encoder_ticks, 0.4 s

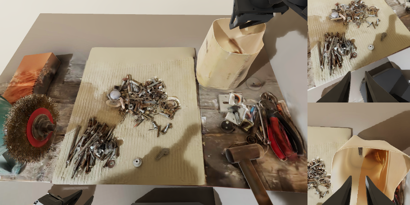R joints -83 2 80 -25 -80 -20 71, 706 -107 222, 28 2 -96, 5 -100 0, 23. L joints 39 -72 -82 136 64 43 -24, 317 242 137, 64 -28 -72, -41 -91 0, 24. Camera 355 109 507, 42 -2 -91, 0 -100 1
1099,2073,2962,1769,1143,1826,2859,23,2495,1231,1111,3596,2776,2535,1774,24

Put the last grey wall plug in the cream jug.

1093,2129,2986,1533,1149,1783,2911,17,2495,1231,1111,3596,2776,2535,1774,24
